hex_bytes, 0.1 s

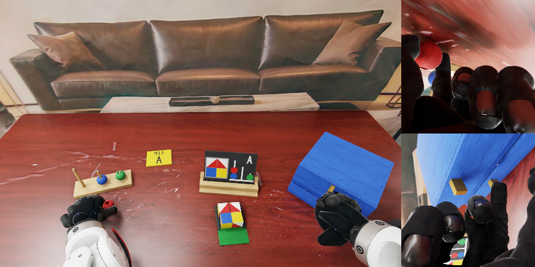R 350 515 240, 68 71 18, 38 -13 -92, 25, tips -53 -138 167, -25 -167 161, -30 -151 102, -14 -149 95, -3 -130 70. L -276 606 332, 31 71 63, -90 0 44, 27, tips -25 136 201, -10 163 189, -1 133 118, 2 131 100, 14 126 83. Camera 616, 0 68 73, 100 0 0

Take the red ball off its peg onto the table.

800800800800800800B4D8008008008008008008008008008008008008008008007F78028047FA7ED8078A7800800800800800800800800800800800800800800800
